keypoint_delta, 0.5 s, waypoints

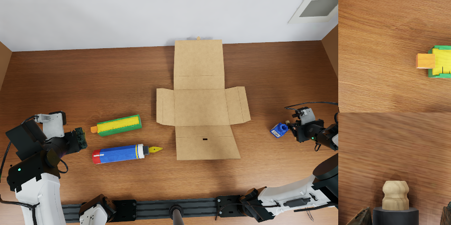R 514 761 249, -12 81 58, 96 -5 27, 36. L -337 627 166, -13 82 56, 97 0 23, 82. Camera 797, -1 93 37, 100 1 0

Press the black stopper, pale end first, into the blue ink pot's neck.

R498514498498500496489505493 L500500500496500499504500501
